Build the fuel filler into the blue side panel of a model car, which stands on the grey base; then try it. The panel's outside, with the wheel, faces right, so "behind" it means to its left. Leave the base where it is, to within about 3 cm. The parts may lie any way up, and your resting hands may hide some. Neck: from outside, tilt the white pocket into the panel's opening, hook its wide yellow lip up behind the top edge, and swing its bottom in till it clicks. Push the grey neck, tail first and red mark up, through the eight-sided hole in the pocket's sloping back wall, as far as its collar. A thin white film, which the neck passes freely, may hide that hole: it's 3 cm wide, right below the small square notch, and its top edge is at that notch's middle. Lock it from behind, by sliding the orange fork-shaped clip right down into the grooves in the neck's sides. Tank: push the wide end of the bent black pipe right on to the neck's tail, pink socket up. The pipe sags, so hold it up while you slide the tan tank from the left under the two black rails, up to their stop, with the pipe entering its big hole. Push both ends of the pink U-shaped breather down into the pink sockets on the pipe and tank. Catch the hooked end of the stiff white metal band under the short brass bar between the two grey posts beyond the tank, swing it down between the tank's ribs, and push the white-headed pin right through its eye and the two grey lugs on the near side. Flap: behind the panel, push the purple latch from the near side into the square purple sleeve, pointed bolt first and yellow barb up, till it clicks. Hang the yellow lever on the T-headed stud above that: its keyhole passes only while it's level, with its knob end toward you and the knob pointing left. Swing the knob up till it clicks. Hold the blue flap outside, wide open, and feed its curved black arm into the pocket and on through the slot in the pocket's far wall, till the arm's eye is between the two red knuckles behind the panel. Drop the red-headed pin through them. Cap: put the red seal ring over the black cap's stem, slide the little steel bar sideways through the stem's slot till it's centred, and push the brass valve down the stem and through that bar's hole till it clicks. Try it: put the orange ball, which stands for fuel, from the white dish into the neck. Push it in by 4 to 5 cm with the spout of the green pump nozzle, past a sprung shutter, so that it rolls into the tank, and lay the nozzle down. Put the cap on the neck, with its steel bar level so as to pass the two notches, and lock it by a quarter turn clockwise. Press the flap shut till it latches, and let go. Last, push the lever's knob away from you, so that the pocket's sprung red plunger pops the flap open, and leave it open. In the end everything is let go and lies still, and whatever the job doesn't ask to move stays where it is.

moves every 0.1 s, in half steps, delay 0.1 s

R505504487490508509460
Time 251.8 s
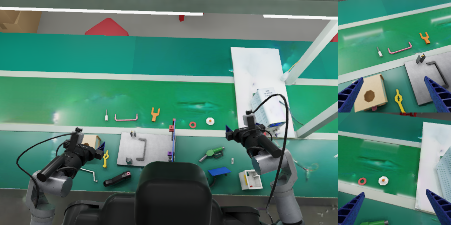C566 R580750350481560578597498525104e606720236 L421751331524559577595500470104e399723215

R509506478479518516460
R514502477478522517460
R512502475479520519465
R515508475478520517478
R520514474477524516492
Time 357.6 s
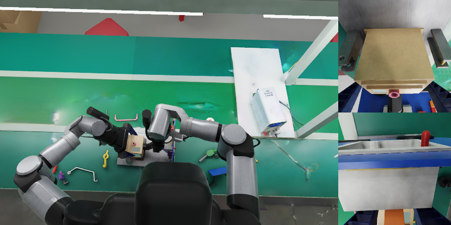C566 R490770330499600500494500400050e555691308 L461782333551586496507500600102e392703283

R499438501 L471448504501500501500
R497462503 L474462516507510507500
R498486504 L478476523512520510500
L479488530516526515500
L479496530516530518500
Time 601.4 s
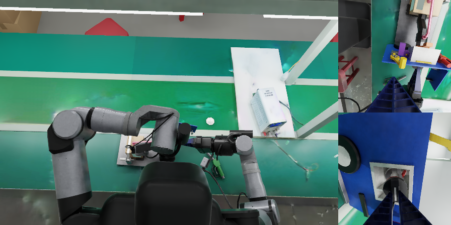C566 R514765329407536506464407502012e587735255 L502730307497600500490499599000e436660310

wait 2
R494502503
R491502502499498499490
R491502502
R491502502
R490506501
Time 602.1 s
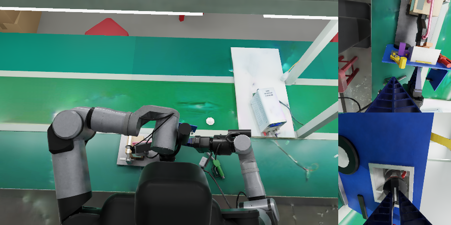C566 R513766329407536505464407502012e586735256 L502730307497600501489499599000e436660310

R493504501
R494502500
R493502501
R490502501
R490502501
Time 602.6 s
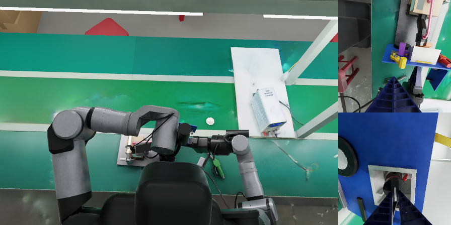C566 R511767329407536506464407502012e585736256 L502730307497600501489499599000e436660310

R489502502
R489502502
R489504502
R489504502
R489504502
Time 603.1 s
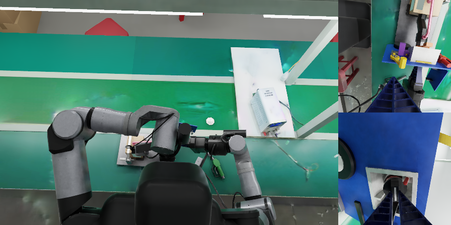C566 R508768329407536505464407502012e584736257 L502730307497600501489499599000e436660310

R490504501
R493504501
R493502501
R493502501
R493502501
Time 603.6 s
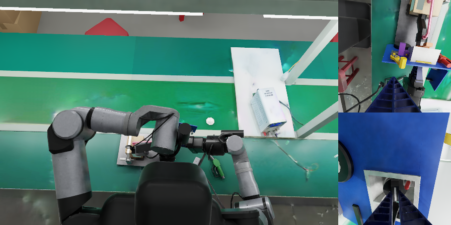C566 R506768329407536506464407502012e583737257 L502730307497600501489499599000e436660310

R500500500
hold
R501500499
hold
R500500500484506501490
R500500500472512502490
R500500500469512501490
R501500499467512503490
R500500500467512503490
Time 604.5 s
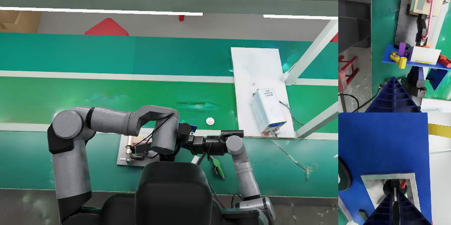C566 R506768329407536506467410527012e583737257 L502730307497600501489499599000e436660310

R500500500469512501490
R500500500467512500490
R500500500466512501490
R500500500469512501490
R501500499469512501490
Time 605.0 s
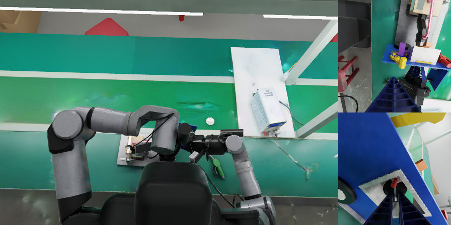C566 R506768329407536506475425561012e584736257 L502730307497600501489499599000e436660310

R501500499469512501490
R500500500467512503490
R500500500467512503490
R500500500466512501490
R500500500466512501490
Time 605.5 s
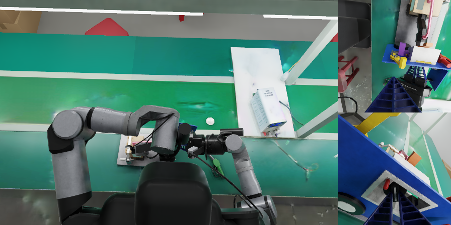C566 R506768329407535506484445582012e588731260 L502730307497600501489499599000e436660310

R501502499467512500490
R503506497463512498490e573386571
R500504497466510499490
R500504497467512500490
R501502499466512501490
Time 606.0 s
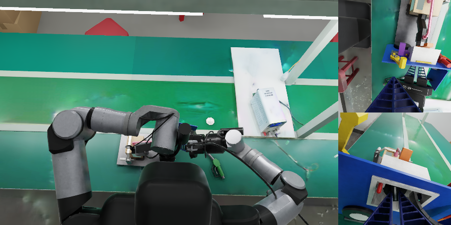C566 R506768329407535506496473596012e603710274 L502730307497600501489499599000e436660310

R501502499466510501490
R500502500467512500490
R500502500467512500490
R501502499467512500490
R500502500482506501490
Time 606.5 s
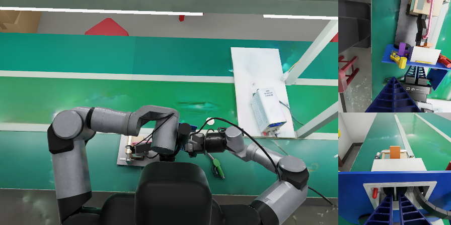C566 R506768329407535506508505600012e603700282 L502730307497600501489499599000e436660310

hold
hold
hold
hold
R500500500500500500514
R500500500500500500509
